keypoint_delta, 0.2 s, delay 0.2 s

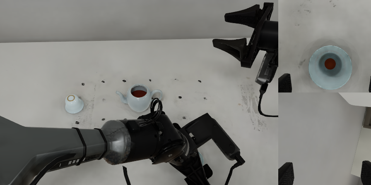R 189 381 441, -82 28 50, -45 22 -86, 71. L 107 554 210, 36 91 20, 48 0 -88, 82. Camera 636, -1 81 58, 100 2 0

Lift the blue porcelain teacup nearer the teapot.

R500500500498501496502499504 L517544507501501497497500505
